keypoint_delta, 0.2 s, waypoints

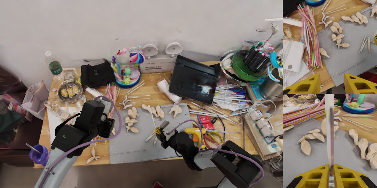R 82 979 359, -66 33 67, 71 -1 70, 5. L -139 753 314, 19 80 57, 95 -1 -31, 29. Camera 1061, 0 87 50, 100 0 0

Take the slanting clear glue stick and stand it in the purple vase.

R453482504504452519498453511 L520502510510497497503497504
